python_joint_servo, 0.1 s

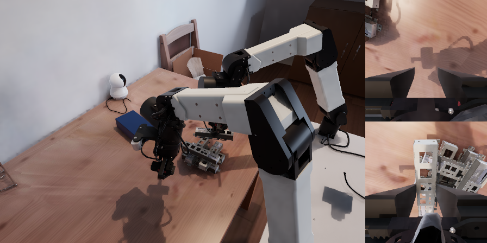R joints 43 124 105 -65 4 23, 329 1 94, 14 6 -99, -35 94 1, 28. L joints -14 108 85 -59 -6 -36, 376 228 90, 14 7 -99, -39 92 1, 40. Camera 92 581 628, 42 -66 -62, -85 -53 0
right.servo_j([0.757, 2.163, 1.838, -1.126, 0.072, 0.403])
right.gripper.move(0.028)
left.servo_j([-0.249, 1.878, 1.478, -1.023, -0.102, -0.623])
left.gripper.move(0.040)

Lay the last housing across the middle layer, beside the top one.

right.servo_j([0.779, 2.221, 1.932, -1.175, 0.110, 0.543])
right.gripper.move(0.000)
left.servo_j([-0.248, 1.877, 1.486, -1.030, -0.110, -0.629])
left.gripper.move(0.041)
